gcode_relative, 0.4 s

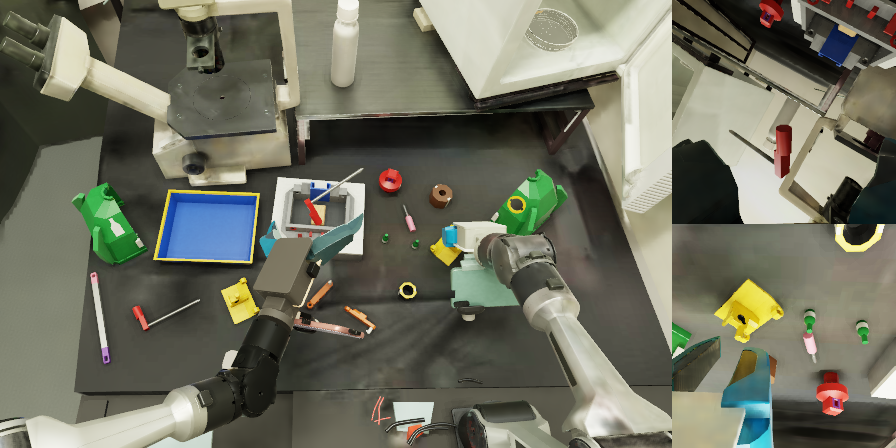R 339 -311 73, 48 -6 -88, 8 100 -2, 21. L 343 -33 185, 89 -43 -17, 30 82 -49, 11. Camera -2 10 846, 45 -10 -89, -12 -99 5

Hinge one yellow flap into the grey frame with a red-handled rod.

T1 G91 G1 X-0.3 Y-0.6 Z0.3 A-0.1 B0.1 C0.0 S21.8
T2 G91 G1 X0.0 Y0.0 Z0.0 A0.0 B0.0 C0.0 S0.0
